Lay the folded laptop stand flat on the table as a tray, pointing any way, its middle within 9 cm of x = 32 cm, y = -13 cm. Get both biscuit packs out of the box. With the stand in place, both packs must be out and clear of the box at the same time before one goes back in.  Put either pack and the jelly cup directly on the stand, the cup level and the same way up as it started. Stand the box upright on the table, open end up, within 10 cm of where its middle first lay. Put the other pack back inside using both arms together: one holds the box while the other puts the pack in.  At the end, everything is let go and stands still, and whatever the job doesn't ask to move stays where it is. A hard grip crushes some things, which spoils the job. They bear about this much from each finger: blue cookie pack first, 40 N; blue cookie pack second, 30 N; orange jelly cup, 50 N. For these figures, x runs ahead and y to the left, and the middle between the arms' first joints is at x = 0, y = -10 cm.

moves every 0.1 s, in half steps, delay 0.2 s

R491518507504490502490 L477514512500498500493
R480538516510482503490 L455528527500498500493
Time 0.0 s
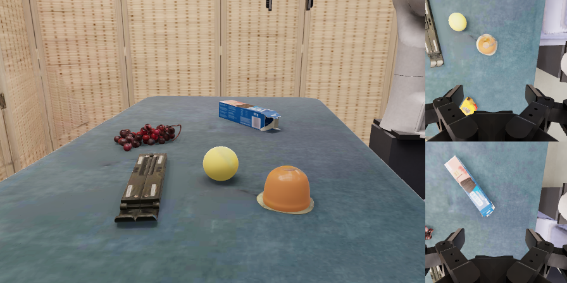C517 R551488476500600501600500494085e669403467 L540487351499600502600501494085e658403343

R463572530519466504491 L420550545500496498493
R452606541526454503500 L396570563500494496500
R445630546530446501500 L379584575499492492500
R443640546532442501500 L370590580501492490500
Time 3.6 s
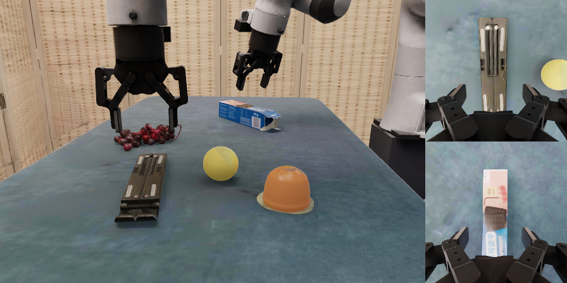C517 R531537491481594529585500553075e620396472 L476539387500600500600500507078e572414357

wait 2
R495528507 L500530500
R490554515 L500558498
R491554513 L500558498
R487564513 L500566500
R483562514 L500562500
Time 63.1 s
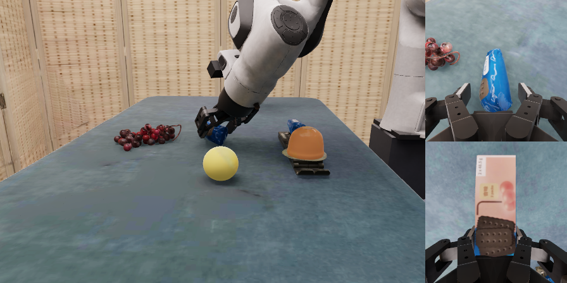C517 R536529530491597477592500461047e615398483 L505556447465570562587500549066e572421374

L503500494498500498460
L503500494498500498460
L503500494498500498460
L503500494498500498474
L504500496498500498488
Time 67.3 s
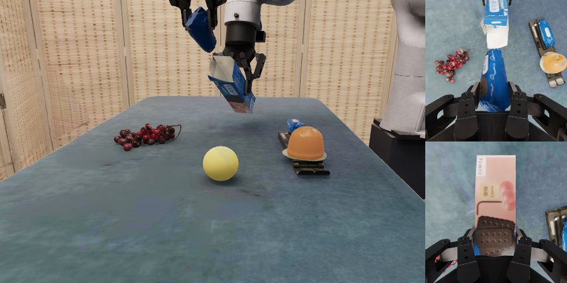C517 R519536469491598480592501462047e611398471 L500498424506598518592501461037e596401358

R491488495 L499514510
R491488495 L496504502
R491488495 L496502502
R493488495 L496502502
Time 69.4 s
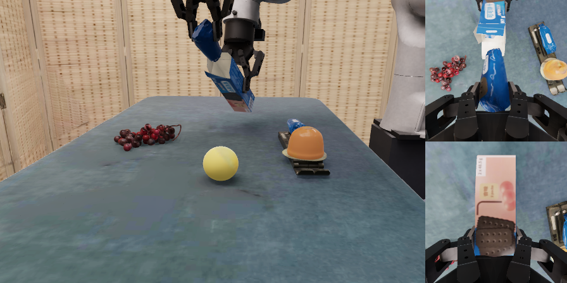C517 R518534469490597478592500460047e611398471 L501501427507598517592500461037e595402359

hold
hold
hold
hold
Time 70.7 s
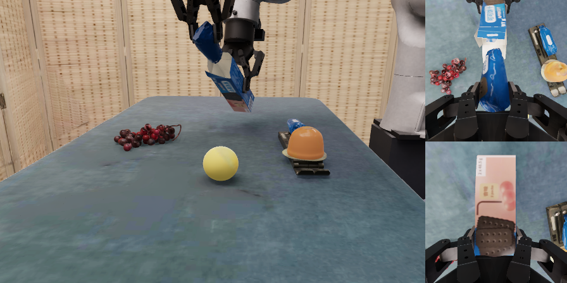C517 R518534468490597478592500461047e611398471 L502503430508598518592500460037e594402360

L507510511
L507510511
L507510513
L510512515
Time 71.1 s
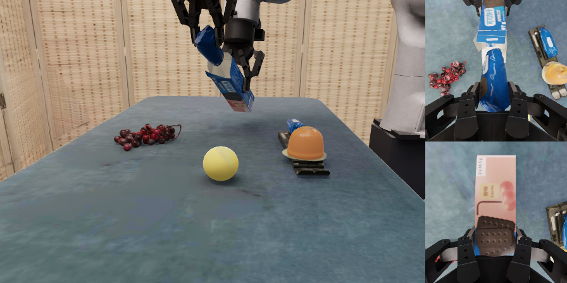C517 R518534468490597478592500461047e611398471 L502504431508598518592500460037e593403361

L510514515
L509512511
R500500500502492502490 L509512511
R500500500502484504490 L509512511
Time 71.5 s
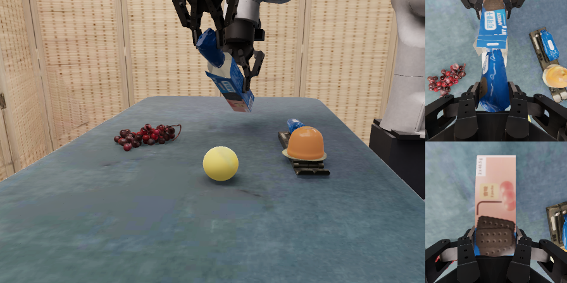C517 R518534468490597478592500461047e611398471 L503506434508598518592500460037e592403361

R500500500502478504490 L509512513
R500500500502480504490 L509512511
R500500500502476504490 L507510507
R500500500503474506490 L506506503
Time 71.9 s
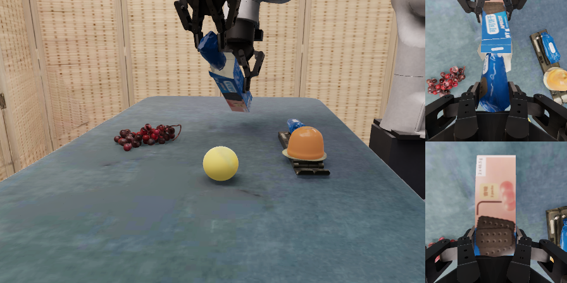C517 R518534468490597478595502469047e611398471 L504507436508598518592500460037e592403362

R500500500502488502490 L504504500
R500502500500504498490 L504502500
R500502500499524494490 L504502500
R500502500497540490490 L504502500
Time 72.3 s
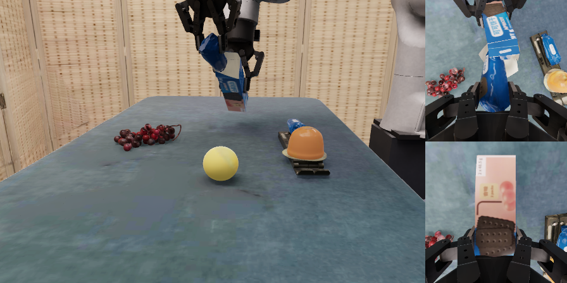C517 R518534468490597477597504477047e611398471 L504508436508598518592500460037e591404362

R502502500497550488490 L504502500
R502502500497552486490 L504502500
R502502500497552486490 L504502498
R502502500497550488490 L503504494
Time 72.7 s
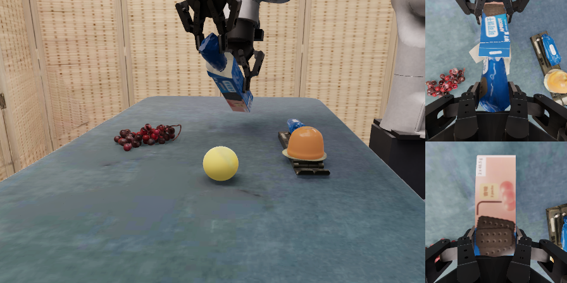C517 R518534468490597477592500461047e611398471 L504507437508598518592500460037e591404362

R500502500497536490490 L501504492
R500502500499522494490 L503504492
R500502500502498500490 L503502492
R500502498502478504490 L501502492
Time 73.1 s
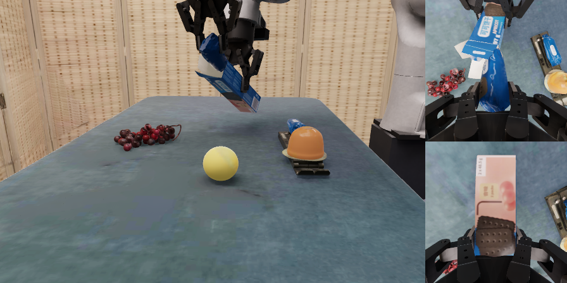C517 R518534468490597477582495443047e611398471 L504508437508598518592500460037e592404362

R500502500505462508490 L503504494
R500502500505454510490 L504504496
R500502500505466508490 L504508500
R500502500503478506490 L507510505
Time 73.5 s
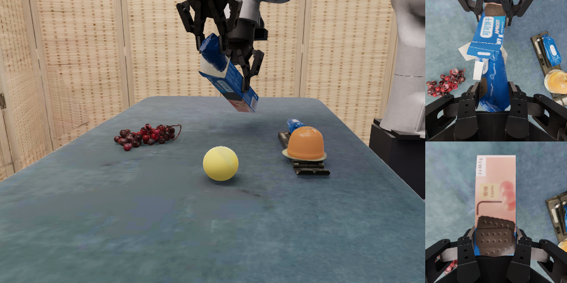C517 R518534468490597477589498455047e611398471 L504508437508598518592500460037e591404362

R500502500502488502490 L507510505
R500502500502494502490 L507512507
L507512507
L507514507
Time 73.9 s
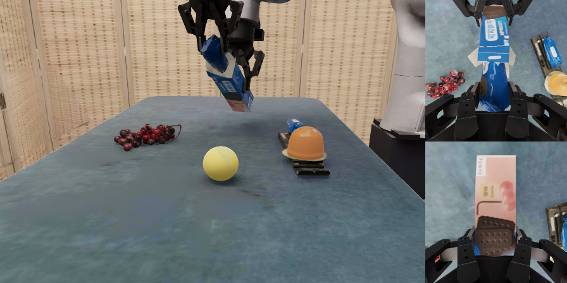C517 R518534468490597477593501463047e611398471 L505509439508598518592500460037e591404363

L507514509
L507514511
L507514513
L507510509
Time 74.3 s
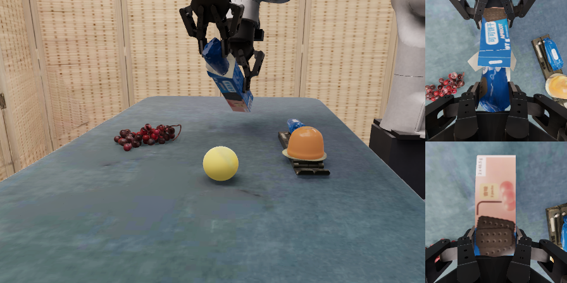C517 R518534468490597477593501464047e611398471 L506510440508598518592500460037e590404363

L507510509
L505510510
L505512512
L507514513
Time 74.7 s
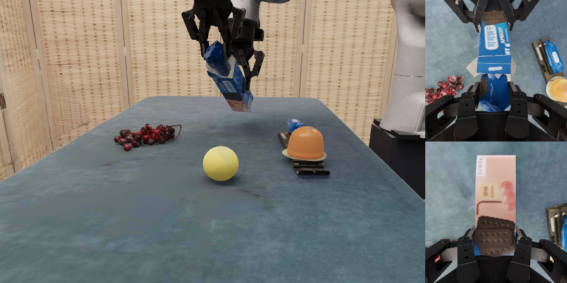C517 R518534468490597477593501464047e611398471 L507512442508598518592500460037e590405364

L508514515
L506514515
R504502502 L503512512
R504502502 L503512512
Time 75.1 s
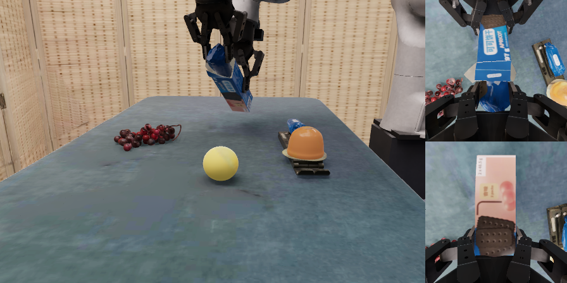C517 R517534468490597478593501464047e611398471 L508513444508598518592500460037e589405365

R504502504 L503510512
R504502504 L503512514
R504502504 L506512515
R504502504 L506512515
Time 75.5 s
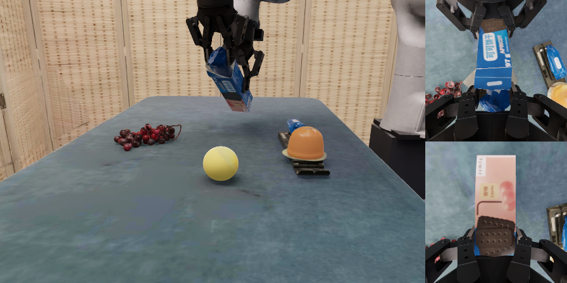C517 R517534468490597478593501464047e611398471 L508515446508598518592500460037e588406366

R504502504 L506514517
R502502504 L506514517
R502500504 L503510514
L503508512
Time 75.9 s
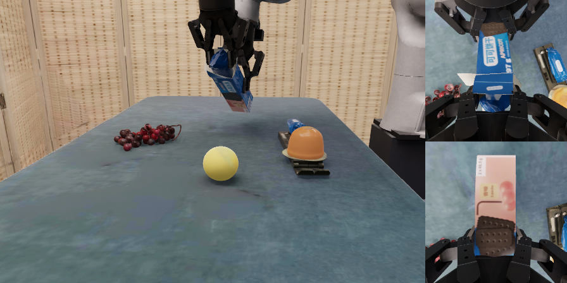C517 R518534468490597478593501464047e611398471 L509516448508598517592500460037e588406366

L501506510
L501506510
L501506510
L501506510
L501506510
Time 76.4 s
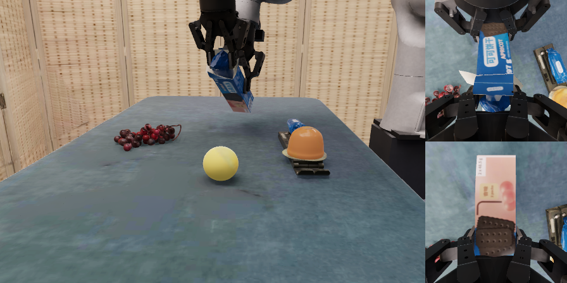C517 R518534468490597478593501464047e611398471 L510517448508598517592500460037e588406367

L501506508
R498498496 L501506506
R498498496 L500506504
R497498494 L500504504
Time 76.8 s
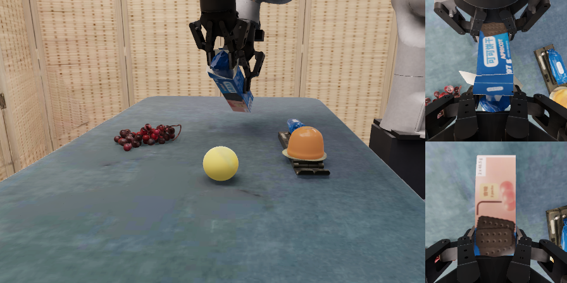C517 R518534469490597478593501464047e611398471 L510517448507598517592500460037e588407367

R497498494 L500504504
R497498494 L500504504500500500519
R497498494 L500504504500500500519
R497498494 L500504504500500500519
R498498496 L502504504500500500511
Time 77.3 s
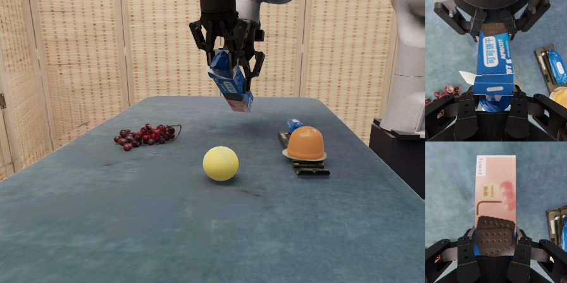C517 R518534469490597478593501464047e611398471 L509517449507598517592501460045e588407367

hold
hold
hold
hold
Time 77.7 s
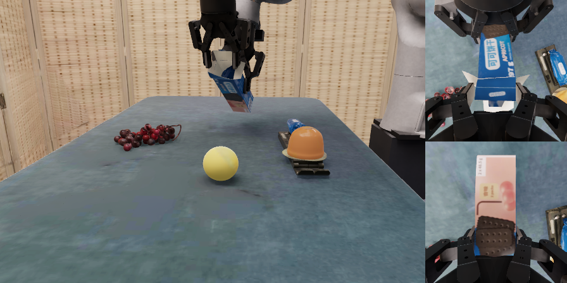C517 R518534469490597478594501465047e611398471 L510517449507598518592501460056e587407367

hold
hold
hold
L493478477
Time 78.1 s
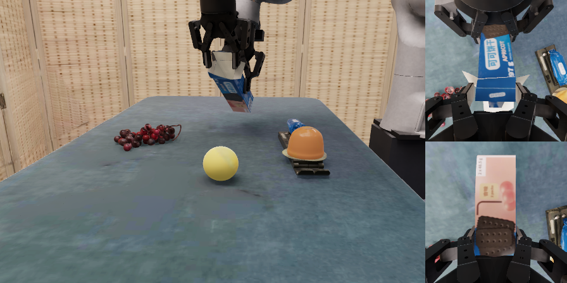C517 R518534469490597478594501465047e611398471 L510517449507598518592501460056e587407367

L485458455
L479436414500500498529
L477416374500500498529
L487416338500502498528
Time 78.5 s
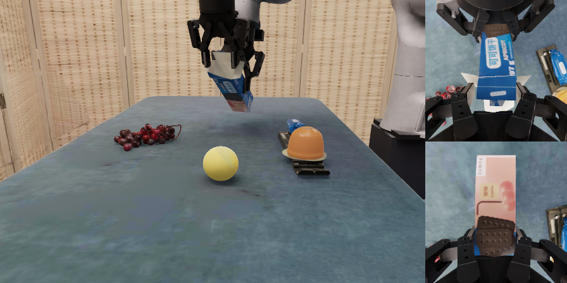C517 R518534468490597478593502464047e611398471 L508516447506598518592501461056e589406366

R504502502 L503426321500504498516
R507502509490500501490 L526444312502504498505
R512500517481500506490 L541458315
R515498529467500512490 L545468336
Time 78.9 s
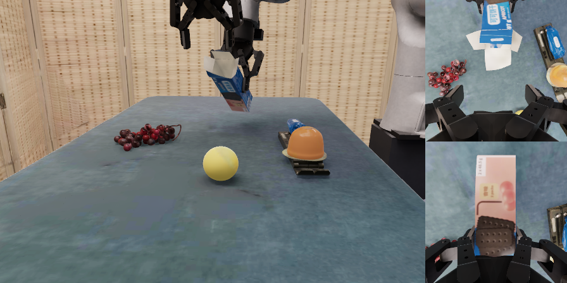C517 R517534468490597478593501464047e611398471 L501507426505599516592502462085e594402360

R519496542460500516490 L545472356
R521496550456500519490 L542476405504504496500
R519494550454500521490 L538480446504504496500
R517494546454500523490 L535484474504504496500
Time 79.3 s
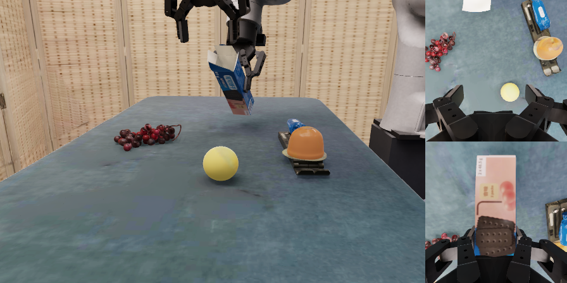C517 R519534471485590460593499462047e612398473 L503504405505599516593501462085e602398354

R515494543456500523490 L531486485504504496500
R511498543456500523490 L529488485504504496500
R509504543456500523490 L529488485504504496500
R505510546456502523490 L529486485504504496500
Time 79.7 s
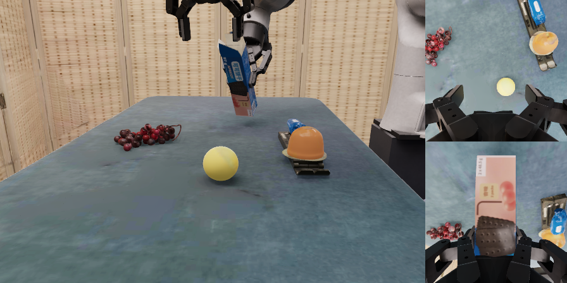C517 R523530477476576440593499462047e612399478 L504504403505599515593501462085e604398353

R501516550456502521490 L529486485506504495500
R500518552454502521490 L523486486504504498500
R498520553454504523490 L521488486
R495524549460504522490 L519488486
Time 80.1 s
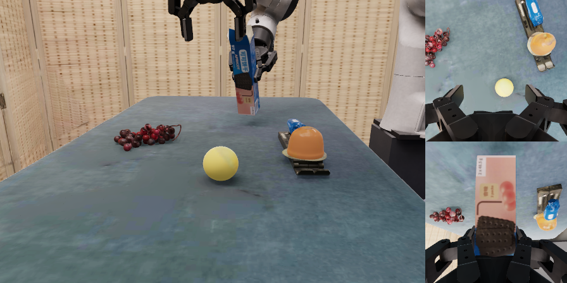C517 R526528481471560425593498462047e608400483 L505504403506599516592500462085e605398353

R495528545464504520490 L519488486
R491538533475504515490 L519488486
R487544526483504512490 L519488486
R486550518491504509490 L519488486
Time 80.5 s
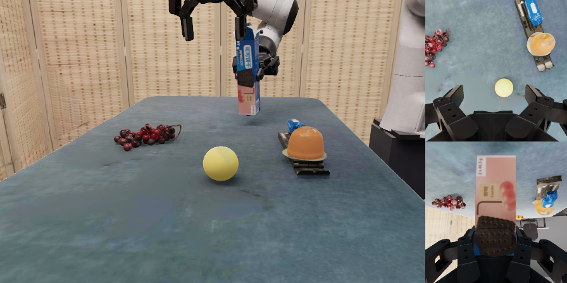C517 R528529487466539414592497462047e599406491 L505504403506599516592500461085e605398353

R485550512495502509490 L515488486
R487540509499502508490 L511492489
R487530509499504508490 L505496493
R487520509499504508490
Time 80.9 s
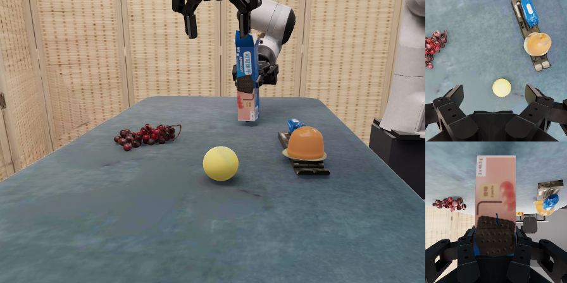C517 R528534488466536413593497462047e594410495 L507502402507598517592500460085e607397353

R487516507499504508490
R489516507499504508490
R489516507499504508490
R491516507499504508490
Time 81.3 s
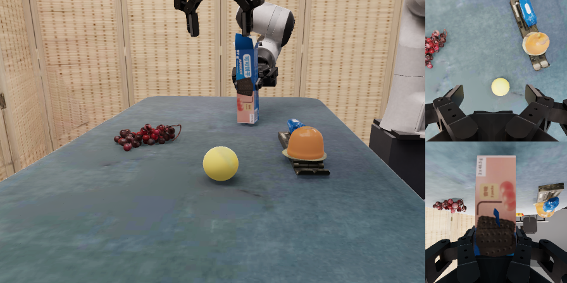C517 R528534488466536413593497462047e593411495 L507502401507598517592500460085e608397352

R491516507499504508490
R491516507499504508490
R491516507499504508490
R491516507499504508490
R493516507499504506490
R494512505
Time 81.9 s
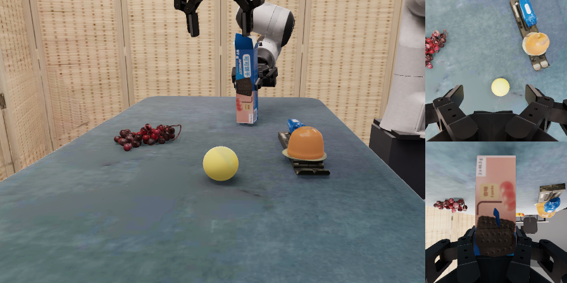C517 R527535488465536413592498462047e593411496 L507502401507598517592500460085e608397352

R496508504
R496502502
R496502500
R496502500
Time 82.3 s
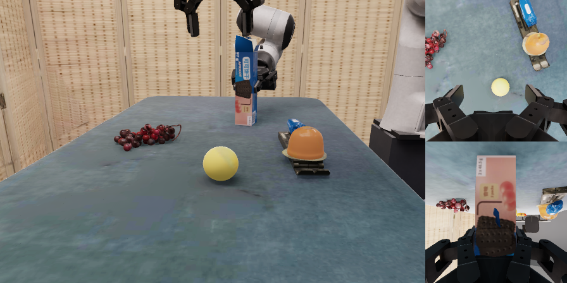C517 R527536489463534414592500461047e591412497 L507502401507598517592500460085e608397352

R496502500
R496502502
R496502502
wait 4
R500502502500500500538
R500502500500500500538
R500502500500500500538
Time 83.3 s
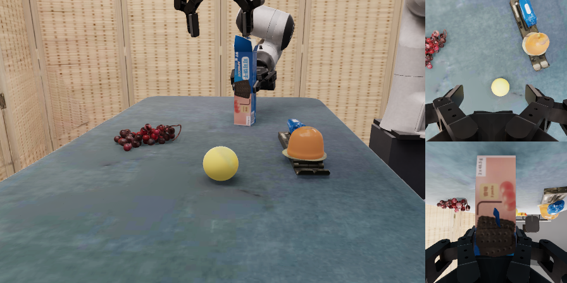C517 R527536489463534414592500461047e591412497 L507502401507598517592500460085e608397352

R502502500500500498527
R502502500500500498514
hold
hold
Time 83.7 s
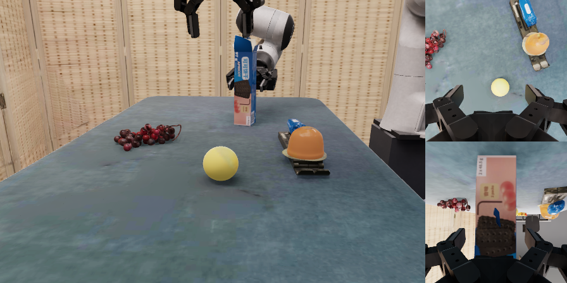C517 R526536489463534414592500460085e591412497 L508502401507598517592500460085e608397353

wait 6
R508492521
R518484540
R532466571
R546450594
R553430603
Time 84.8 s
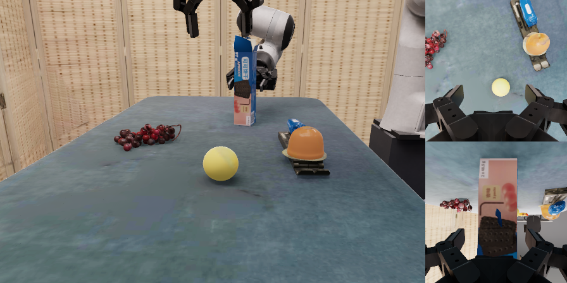C517 R527536493461534414591501459085e592412499 L507502402507598517592500460085e608397353

R555414601
R547412580502494498500
R540416558502494498500
R529438527502494496500
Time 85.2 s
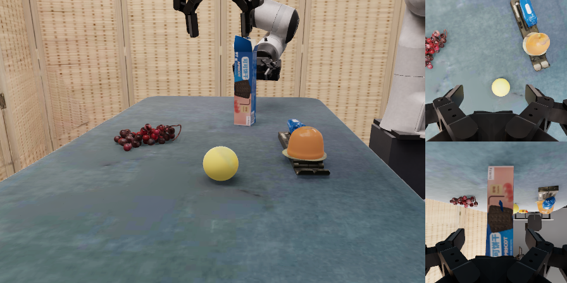C517 R533527509460533414591501458085e596412502 L507502402507598517592500460085e608397353

R523460506502492496500
R521476494502492496500
R521484490502492496500
R519486490502494496500
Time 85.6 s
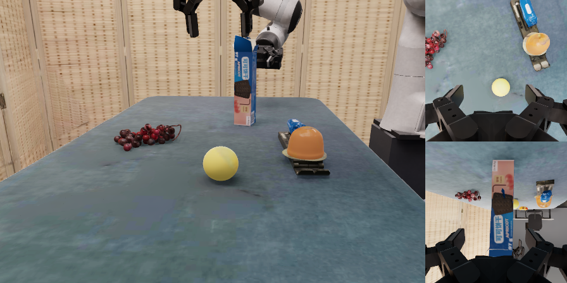C517 R534521514460533414591502458085e600410502 L507502402507598517592500460085e608397353

R519486490502494496500
R519486490502494496500
R519486490502494496500
R519486490502494496500
R515484492502494496500
R511484493
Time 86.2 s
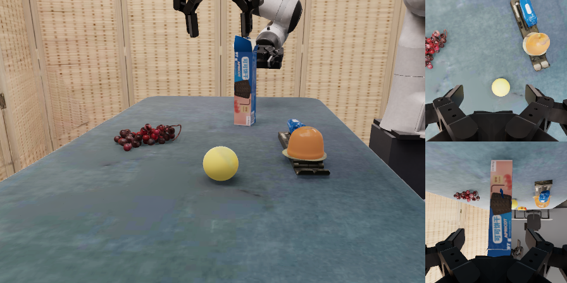C517 R535521514461533414591501459085e600410502 L507502402507598517592500460085e608397353

R508488495
R506494495
R505498493
R505500493
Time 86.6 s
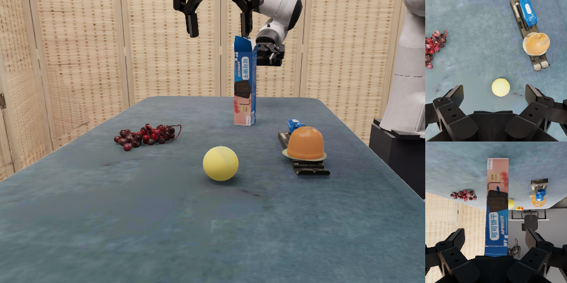C517 R536519514463534414592500461085e601409501 L507502402507598517592500460085e608397353

R505500493
R506500495
R506500495
R506500495
R504500496
R504500496
R504498496
R502498498
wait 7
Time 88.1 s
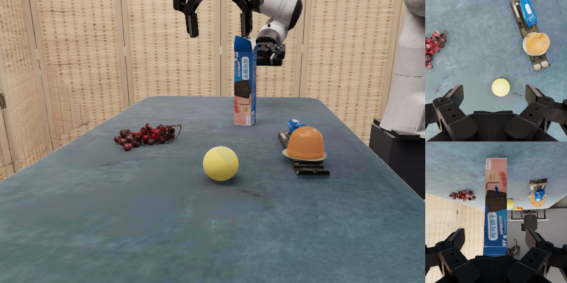C517 R536519513464534413592500461085e601409501 L507502402507598517592500460085e608397353

hold
hold
hold
hold
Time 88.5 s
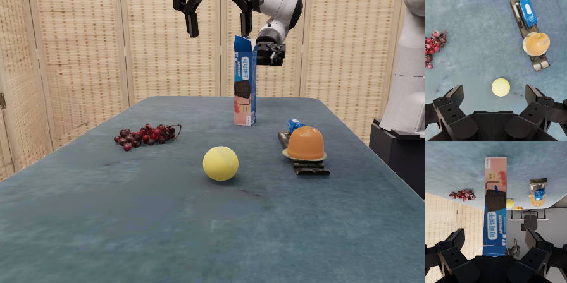C517 R537519513464534413592500461085e601408501 L507502402507598517592500460085e608397353

hold
